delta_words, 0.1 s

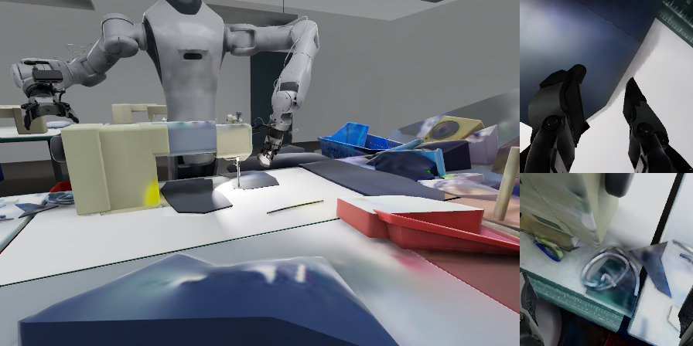R -615 78 819, 57 59 -57, -71 2 -70, 121. L 26 248 1040, -28 94 19, 55 0 84, 29. Camera 308, 0 27 96, 100 0 0

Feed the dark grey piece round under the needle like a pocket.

L down 1 away 8 tipnear 3 cw 8 tipright 4 open 1
